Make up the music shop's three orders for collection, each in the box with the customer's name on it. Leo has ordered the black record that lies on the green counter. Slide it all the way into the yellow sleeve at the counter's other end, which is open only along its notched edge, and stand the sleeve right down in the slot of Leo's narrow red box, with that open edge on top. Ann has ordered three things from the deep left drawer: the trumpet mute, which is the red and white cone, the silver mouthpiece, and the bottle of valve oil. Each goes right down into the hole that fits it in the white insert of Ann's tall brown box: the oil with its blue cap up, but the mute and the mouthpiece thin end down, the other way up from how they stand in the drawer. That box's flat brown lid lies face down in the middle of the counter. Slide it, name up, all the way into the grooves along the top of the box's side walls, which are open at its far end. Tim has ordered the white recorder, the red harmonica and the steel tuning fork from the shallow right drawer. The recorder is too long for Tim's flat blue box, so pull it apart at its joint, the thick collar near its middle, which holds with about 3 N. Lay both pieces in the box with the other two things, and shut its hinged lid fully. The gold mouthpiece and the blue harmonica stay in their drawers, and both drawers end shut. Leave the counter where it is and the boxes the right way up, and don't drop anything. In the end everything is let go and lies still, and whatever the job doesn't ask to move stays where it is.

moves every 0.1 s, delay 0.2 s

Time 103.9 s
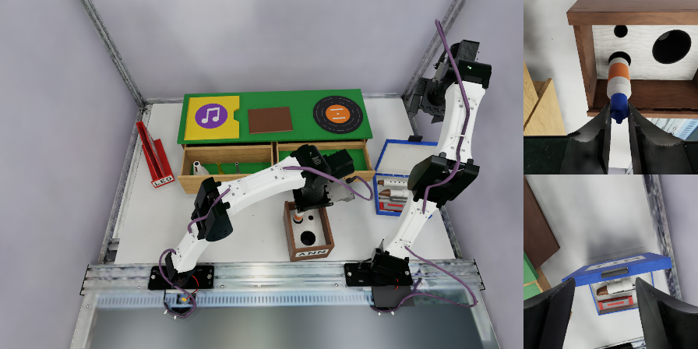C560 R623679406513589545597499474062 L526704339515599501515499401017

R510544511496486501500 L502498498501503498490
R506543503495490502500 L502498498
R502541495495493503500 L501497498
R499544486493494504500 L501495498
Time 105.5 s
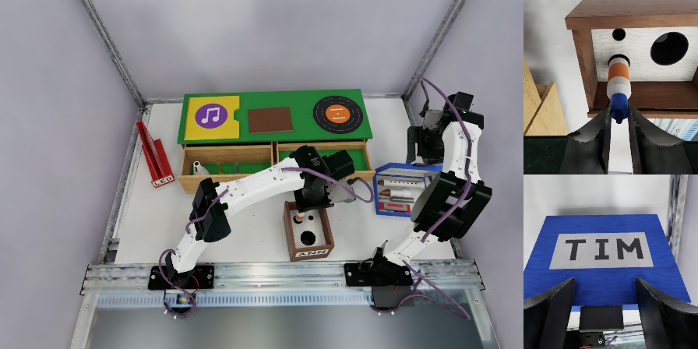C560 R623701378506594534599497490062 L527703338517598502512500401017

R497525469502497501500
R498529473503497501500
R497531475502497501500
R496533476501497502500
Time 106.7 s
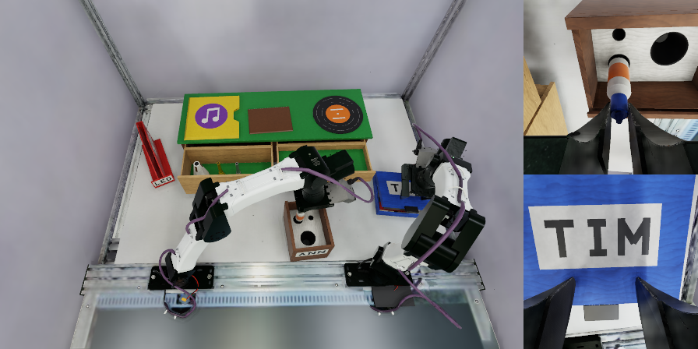C560 R621722359506594532599497489062 L527703338517598502512500401017

R496513494501498503500
R495514494501498503500
R495514493501498503500
R495514493501498503500
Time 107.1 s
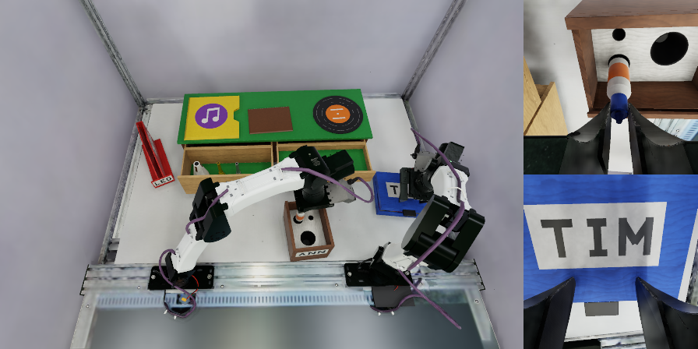C560 R621725358506595532599498489062 L527703338517598502512500401017

R495511494501498503500
R496508496501498503500
R496506496501498503500
R496505496501498503500
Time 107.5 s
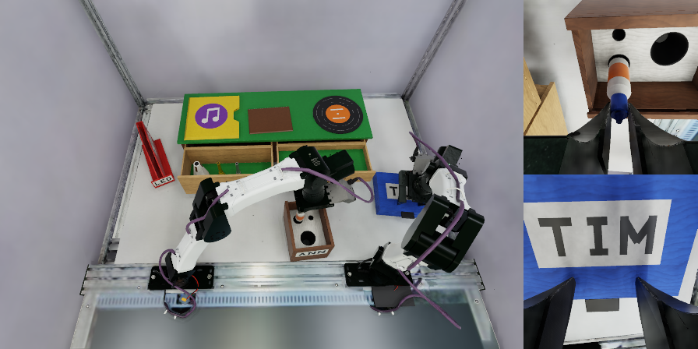C560 R621727357506595532599498489062 L527703338517599502512500401017

R496505496501498503500
R496505497501498503500
R496505497501498502500
R496504498
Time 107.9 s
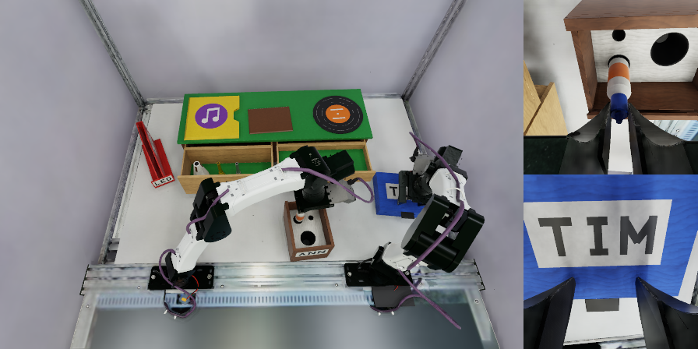C560 R621727356505595532599499490062 L527703338517599502512500401017

R496504498
R496504497
R496504497
R497504497
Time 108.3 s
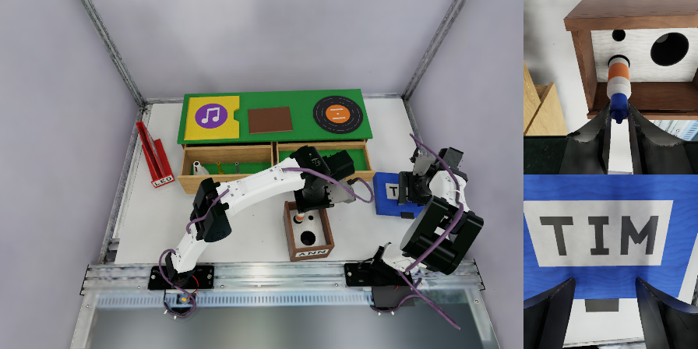C560 R621727357505594534600498491062 L527703338517599502512500401017

R497495497 L500499500
R497488497 L499499500
R497482497
R498478498 L498500500
R501474502 L498500500
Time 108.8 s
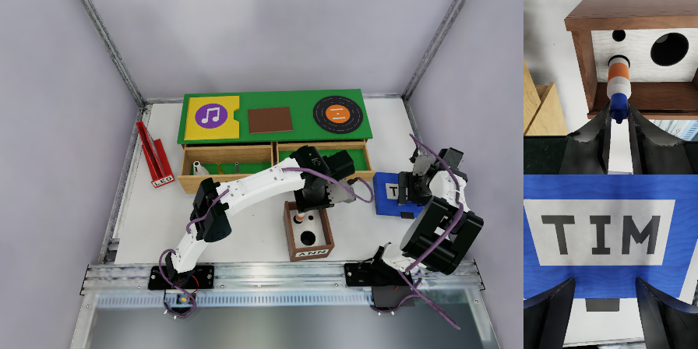C560 R620727355503595532600500492062 L527703338517598502512500401017

R503473504 L497500500
R503475504 L497500500
R503477503 L497499499
R503478504 L497500499
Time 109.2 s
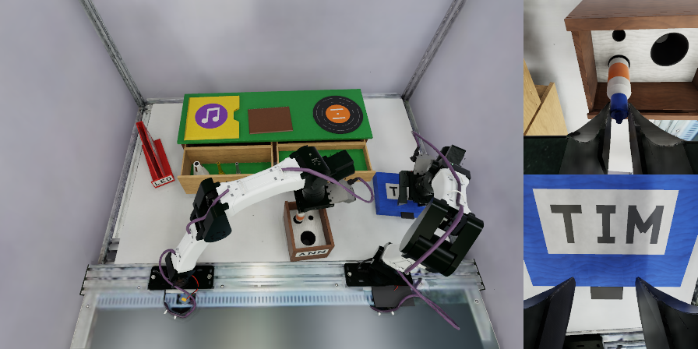C560 R619723355502595531600501492062 L527703338517598502512500401017

R503478504 L497500499
R504480504 L497500499
R504482504 L497500499
R504485504 L497500500
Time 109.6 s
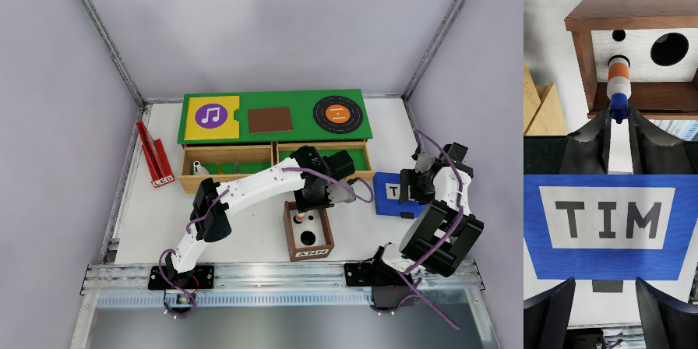C560 R619721355501595531600501492062 L527703338517598502512500401017

R504486505 L497499500
R504486505 L498498500
R504485505502501498500 L499497500
R504487505 L500496500
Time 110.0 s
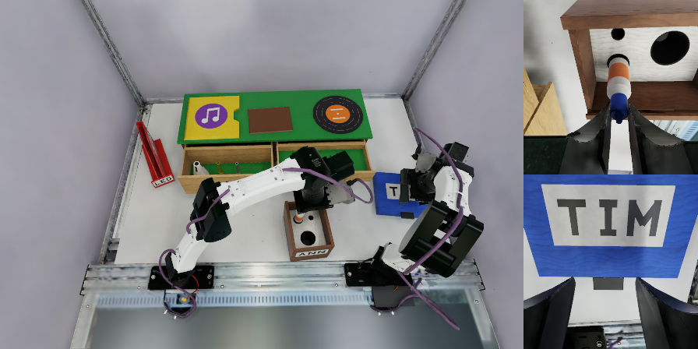C560 R619720355501595531600502492062 L526704338516599501512499401017

R503492503 L501495500
R501498500 L502496500
R500501498 L502498501
hold
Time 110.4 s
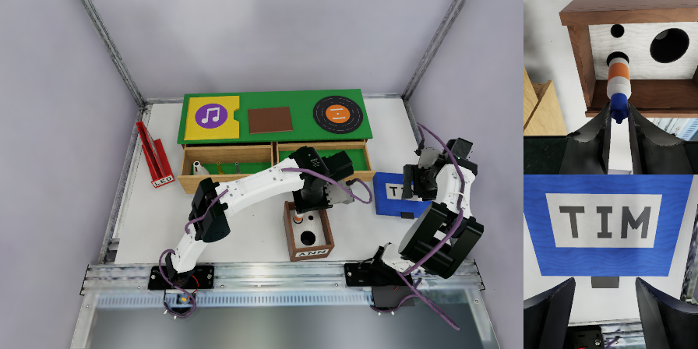C560 R620717356503594533600500492062 L526703338517599502512499401017

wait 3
L502502501
L503504502500499501490
L503507502
L503510502499499503490
L503510502
L503513502499500504490
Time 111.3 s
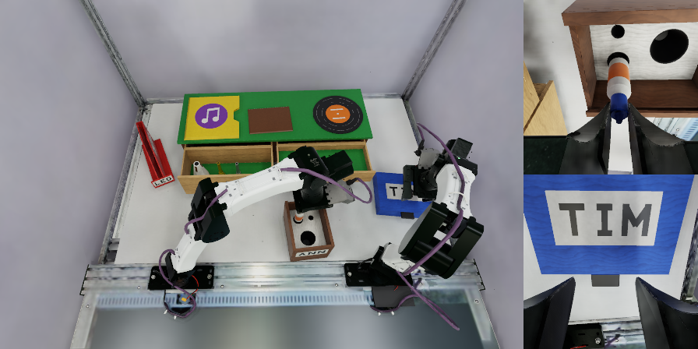C560 R620717356503595532600500492062 L526703338517598502512500401017

L503516501499500504490
L502515501499500504490
L502516502498500505490
L502518502498500505490
L502519502498500505490
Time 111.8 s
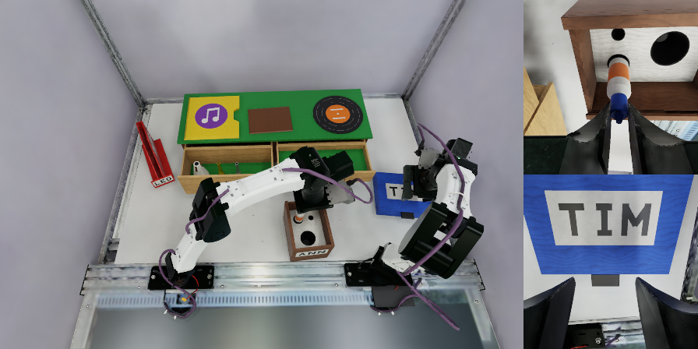C560 R620717356503595532600500491062 L526704338517599502512499401017

L501518500499500504490
L501518500
L501518500
L500520501500499502490
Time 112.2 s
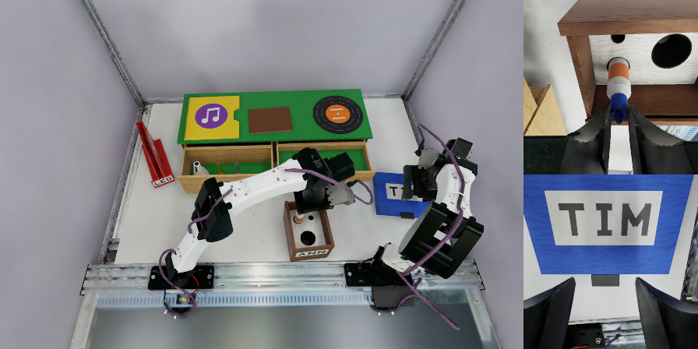C560 R620717356503595532600500491062 L526706338515599501512499401017

L500520501
L500517501
L500513501500500499490
L499511501
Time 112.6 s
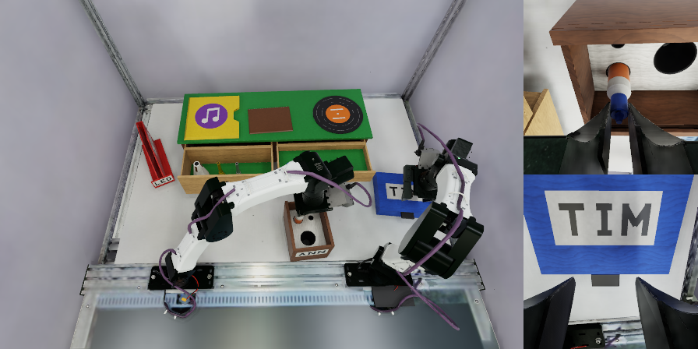C560 R620717356503595532600500491062 L526711338513599500512499401017

L499509500
L500507499501500498490
L499507499
L499506499
